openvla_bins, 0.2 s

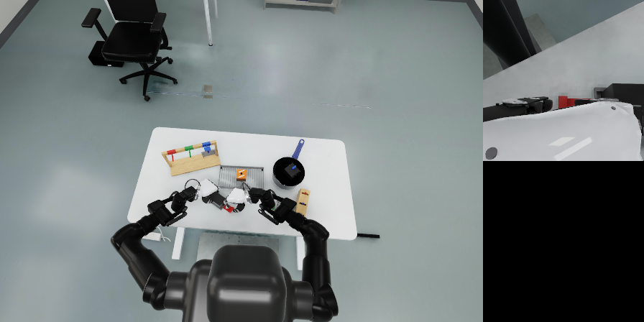R -53 246 1161, -39 81 43, -82 -52 23, 24, tips -54 115 196, -56 176 187, -63 128 153, -84 130 144, -104 131 134. L -143 190 1193, 40 63 67, 56 -74 36, 48, tips 39 118 193, 42 189 193, 56 130 159, 76 134 150, 96 137 141. Camera 1147, 2 -43 -90

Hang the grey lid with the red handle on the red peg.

128 129 129 128 128 128 77 128 128 128 128 128 128 128 128 128 128 128 128 128 128 128 128 128 128 128 128 128 0 128 128 128 128 128 128 128 128 128 128 128 128 128 128 128
